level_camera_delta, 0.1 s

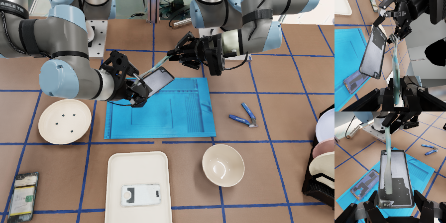R -54 602 401, 48 76 43, 67 0 -74, 73. L 48 545 510, -90 42 10, -38 -88 27, 15. Camera 814, 6 88 48, 100 -7 0

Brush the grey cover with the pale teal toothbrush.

R500500500500500500460 L501500499500500500485
